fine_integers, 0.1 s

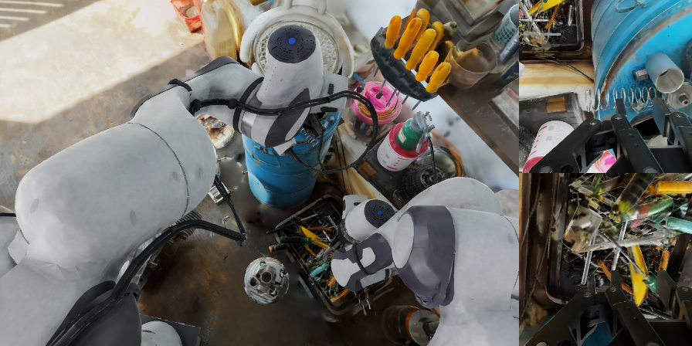R 407 -199 222, 3 4 -100, -82 57 0, 39. L 579 -14 586, 20 -13 -97, 69 72 5, 31. Camera 162 1 1286, 36 9 -93, 20 -98 -1
40732,-19856,22190,-14327,27460,340,3920,57861,-1361,58601,10959,26882,-690,3134

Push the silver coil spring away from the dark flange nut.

40744,-19851,22189,-14320,27469,339,3887,60247,-3016,57690,10937,26533,-939,3182
